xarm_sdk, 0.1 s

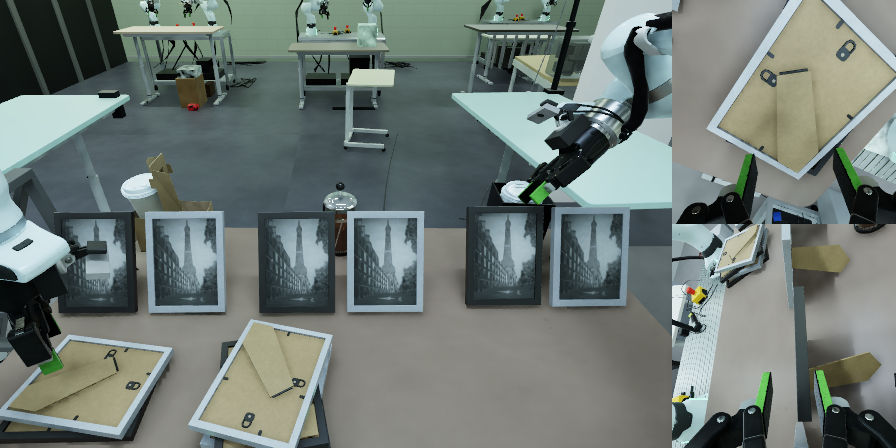R 598 -340 198, -36 71 -61, 87 1 -50, 42. L 312 466 99, 0 -1 -100, -85 -53 1, 72. Camera -68 47 565, 84 0 -54, 0 -100 0
right.set_servo_cartesian([598.2, -340.0, 198.3, -140.6, -38.0, 63.8])
right.set_gripper_position(398)
left.set_servo_cartesian([312.4, 466.0, 99.5, 179.7, -0.2, -57.8])
left.set_gripper_position(682)

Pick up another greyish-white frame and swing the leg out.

right.set_servo_cartesian([594.3, -341.5, 220.1, -140.4, -36.9, 61.4])
right.set_gripper_position(413)
left.set_servo_cartesian([312.5, 465.9, 99.4, 179.7, -0.2, -57.7])
left.set_gripper_position(681)
